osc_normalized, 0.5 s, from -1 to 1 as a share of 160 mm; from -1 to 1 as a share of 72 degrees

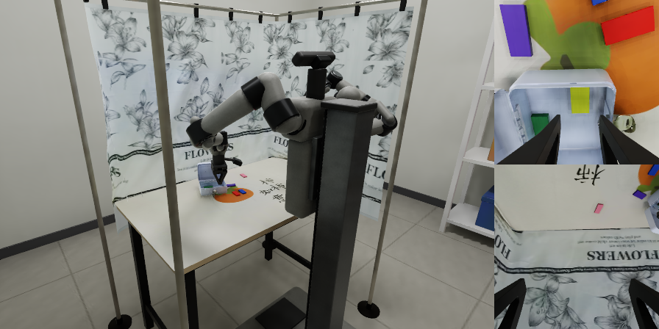R 274 -252 349, 55 4 -83, 0 100 5, 89. L 454 68 59, 0 0 -100, -89 46 0, 33. Camera -625 811 618, 72 -61 -34, -65 -76 0

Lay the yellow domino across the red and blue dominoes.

[0.000, 0.000, 0.000, 0.000, 0.000, 0.000, -0.99, -0.006, -0.017, -0.150, -0.001, 0.006, 0.011, 0.24]
